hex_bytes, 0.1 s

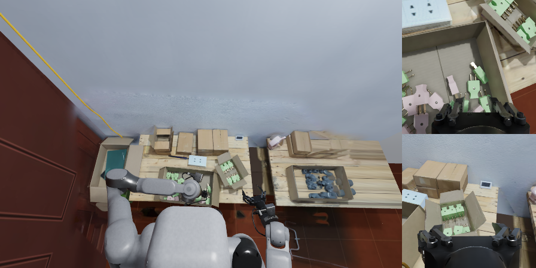R 292 1118 205, -19 60 78, 97 1 23, 88. L 26 1218 190, 23 97 10, 92 -19 -34, 42. Camera 1316, 1 90 44, 100 -1 0

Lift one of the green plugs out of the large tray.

8008008008008008000007F97FF82B8008008008B0
